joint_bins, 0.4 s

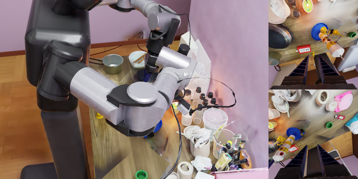R joints -76 -68 65 -110 -99 86 -1, 291 -180 211, -15 6 -99, -49 -87 2, 37. L joints -78 46 -64 -95 97 89 32, 303 62 194, -24 -13 -96, -14 -98 16, 35. Camera 104 -983 1110, 11 73 -67, 99 -14 0

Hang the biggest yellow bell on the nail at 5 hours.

128 128 128 128 128 128 128 93 147 146 124 83 122 119 144 87
